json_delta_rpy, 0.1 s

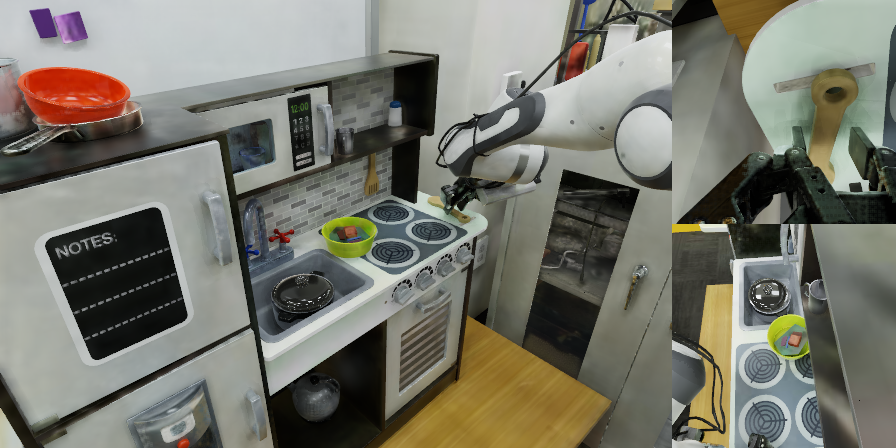R 782 -402 88, 45 -12 -88, 25 97 0, 40. Camera 199 424 584, 69 -54 -48, -63 -78 -4

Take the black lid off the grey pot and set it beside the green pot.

{"arm": {"position": {"x": -1.3, "y": 0.5, "z": 1.9}}}
